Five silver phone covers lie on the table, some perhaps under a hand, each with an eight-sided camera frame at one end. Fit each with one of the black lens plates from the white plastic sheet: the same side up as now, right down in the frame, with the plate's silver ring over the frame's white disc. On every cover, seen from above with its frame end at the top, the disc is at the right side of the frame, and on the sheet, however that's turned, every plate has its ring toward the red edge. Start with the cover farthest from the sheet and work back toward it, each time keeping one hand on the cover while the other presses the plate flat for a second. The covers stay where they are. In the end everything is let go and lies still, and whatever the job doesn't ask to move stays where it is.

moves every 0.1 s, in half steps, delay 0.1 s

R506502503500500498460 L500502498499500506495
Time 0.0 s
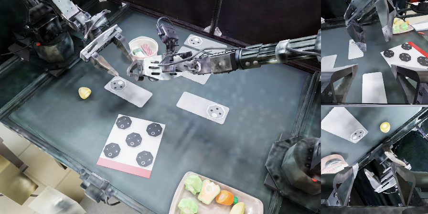C553 R480633382425551542434445449062 L472636388574546451559491580062

R511502508501500496460 L499502496496500514495
R525504520501500492462 L501504490497498522500
R538506530500502488481 L508498489499496524500
R551506540500502488492 L510500485505490523500
R559504543504502488500 L510502483511484520500
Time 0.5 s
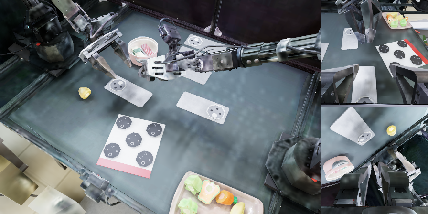C553 R484636385428556541430449450011 L470640387567556451555506583058

R561502543503500490500 L506504475514478518500
R561504543501500492500 L504504472514474518500
R560504545499502494500 L506504473516472514500
R560506545499506496500 L508504475514468514500
R561506543499506494500 L506504473512468516500
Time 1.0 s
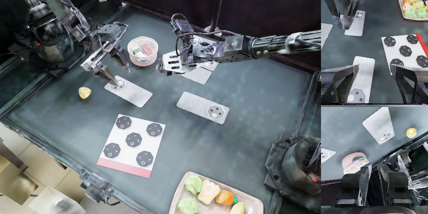C553 R497641394435563542426458448010 L470644383563572471536506593058

R559508541499504492500 L506504475510466518500
R561508541501502490500 L506504475507464519500
R561508541501500490500 L504504472505464519500
R561510541501500490500 L504504474503464519500
R561510541501502490500 L502504472503464519500
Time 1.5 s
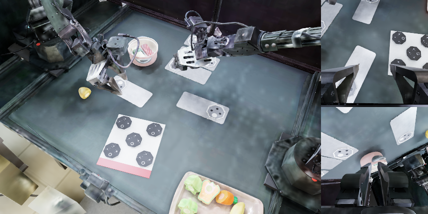C553 R510645403441569542422464450010 L469648379555583494508502600058

R561512543502502488500 L502504472501464518500
R561518541502500488500 L502504472502464516500
R563520543502500488500 L502502470500462516500
R561520543502502488500 L502502470500462516500
R559520543500502488500 L502502470498462516500
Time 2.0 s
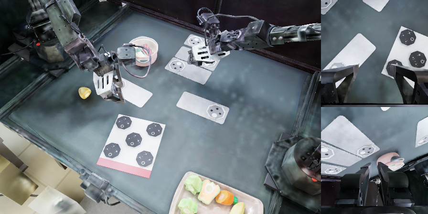C553 R523649411448573543419472449010 L469652375540591511478498598058

R558518547502502488500 L502502470496462516500
R556514548504502488500 L502502472494462515500
R557512551504502488500 L504502474492460513500
R555512550504500488500 L507500477492458513500
R557512551504500488500 L509500479492458511500
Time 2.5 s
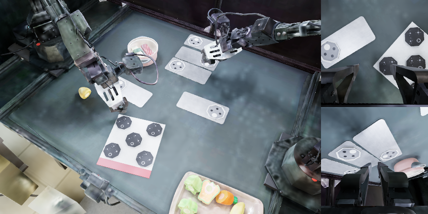C553 R537655419456578544416480450010 L467656368523596518451495587058

R557510551504500488500 L509500477490458511500
R557510551504502488500 L507500477488458510500
R559506553504502488500 L507498477487458508500
R555500550503502490500 L509496479487460506500
R537496538503500492500 L510492485492472503500
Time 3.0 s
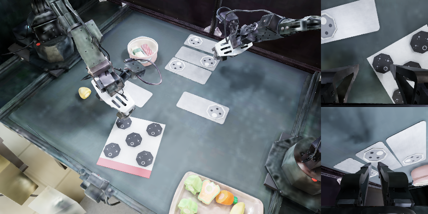C553 R549659428464582544414489450010 L466660363507598517426494567058

R532494533505500495500 L510490487492474501500
R526492530505500495500 L512490490490474501500
R526492530505502495500 L510490489490476501500
R523490525 L513486494492482499500
R519490523503502496500 L513486492492482499500
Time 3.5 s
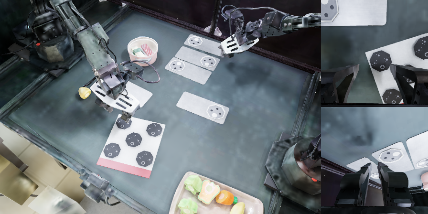C553 R556660433468583545414494450010 L466662361500599513414493551058

R515488520503502496500 L513488494490480499500
R515488520503502496500 L513490494490478499500
R515488520503502496500 L511490495490478499500
R511488520 L508490501494486499500
R510488518 L506492503492480499500
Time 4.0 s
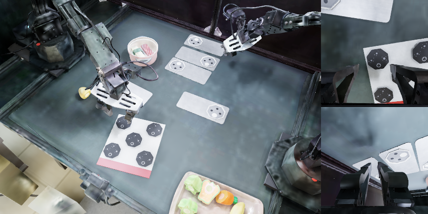C553 R559660435471585545414498449010 L467663359498600507408495539058

R510486518504502499500 L505494505490470499500
R508488515 L505492505490474499500
R504488513 L505486505492484497500
R502488514 L505482505494492497500
R502488514 L506478503494496497500
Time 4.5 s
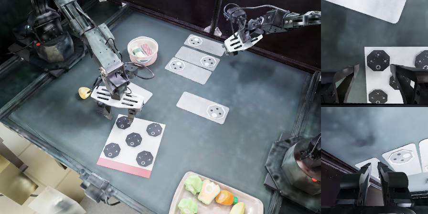C553 R561661436473585545414500449010 L466665359496600503403496524058

R502488512 L508474503
R502488512 L508474503
R501490510 L508474503
R501492506 L506482503
R500496502 L503490505
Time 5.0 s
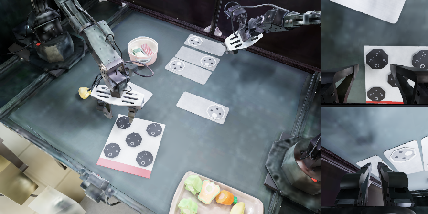C553 R561660437473584546414500450010 L467663359497600500403497523058

L502494502
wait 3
L502504500
L504508499500502498500
L506516499
L506524499
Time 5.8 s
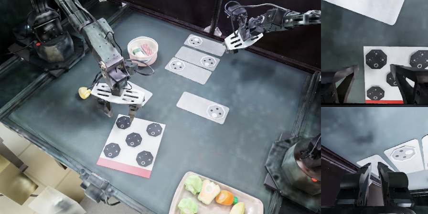C553 R561659438473584547413499450010 L468662359498600500403498523058

L502522500
L500528502
L500530502
L500530502
L497530504
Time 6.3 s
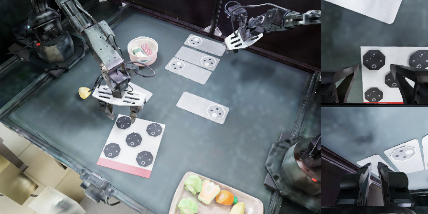C553 R561659438473584547413499450010 L469664358499600499403500523058

L497532504
L497528504
L497524504
L497520504
L499518504
